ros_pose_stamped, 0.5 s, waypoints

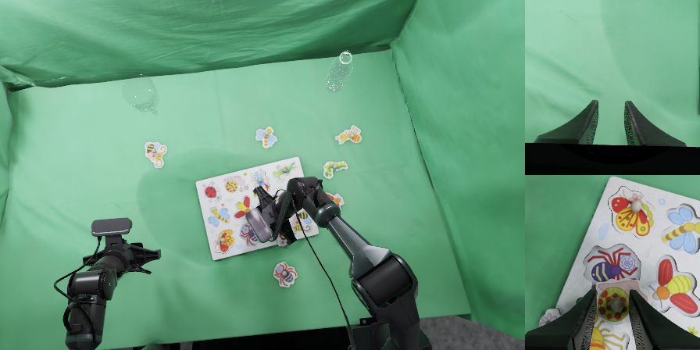R 312 -11 33, -24 45 -86, 89 46 0, 27. L 279 301 123, 24 1 -97, -1 -100 -1, 28. Camera 251 -7 1037, 19 -2 -98, -10 -100 0
right_pose: {position: {x: 0.3118, y: -0.0111, z: 0.0334}, orientation: {x: -0.500, y: -0.825, z: -0.136, w: 0.226}}
right_gripper: {position: 0.0271}
left_pose: {position: {x: 0.2785, y: 0.3010, z: 0.1227}, orientation: {x: -0.992, y: 0.006, z: -0.122, w: 0.004}}
left_gripper: {position: 0.0281}

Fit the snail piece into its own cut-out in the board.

right_pose: {position: {x: 0.3127, y: -0.0112, z: 0.0179}, orientation: {x: -0.500, y: -0.826, z: -0.138, w: 0.222}}
right_gripper: {position: 0.0000}
left_pose: {position: {x: 0.2783, y: 0.3009, z: 0.1228}, orientation: {x: -0.992, y: 0.006, z: -0.122, w: 0.004}}
left_gripper: {position: 0.0284}
